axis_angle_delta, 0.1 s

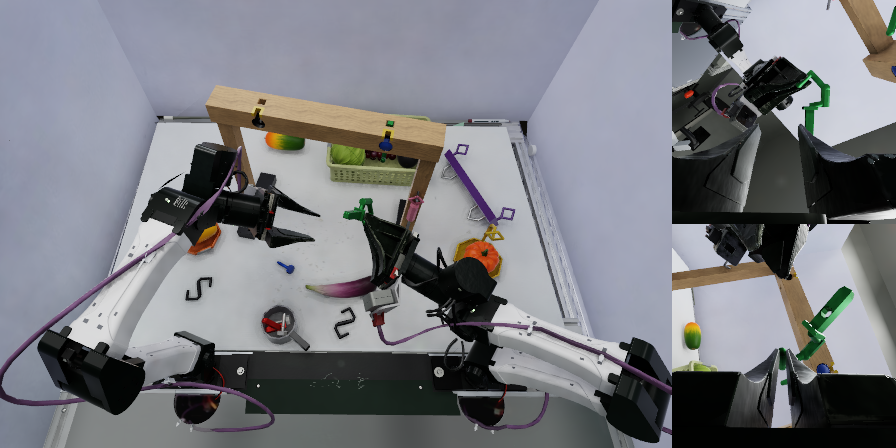R 197 -43 321, 43 86 26, -9 -25 96, 9. L 186 61 329, 6 -91 -41, 74 -23 64, 40. Camera -172 21 944, 51 -1 -86, 0 -100 1

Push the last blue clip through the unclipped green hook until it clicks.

right position: -0.7 -1.6 0.9; rotation: -0.67 0.59 0.45 4.4; gripper: 0.0
left position: 0.6 0.0 -3.7; rotation: 0.94 -0.10 0.32 12.6; gripper: 4.0
